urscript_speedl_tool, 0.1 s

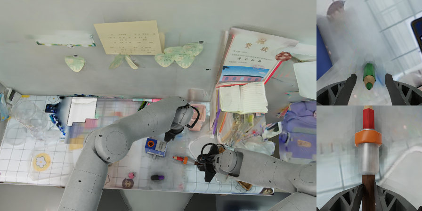R 162 1211 262, -41 89 19, 25 -9 96, 15. L 57 1175 387, 0 100 0, 51 1 86, 42. Camera 1227, -1 91 41, 100 1 0

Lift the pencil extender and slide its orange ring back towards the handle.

speedl(in_tool([0.048, 0.001, -0.083, -0.09, 0.05, 0.05]), a=5) # right
rq_move(255) # right
speedl(in_tool([-0.005, -0.018, -0.118, 0.07, -0.06, -0.12]), a=5) # left
rq_move(124) # left
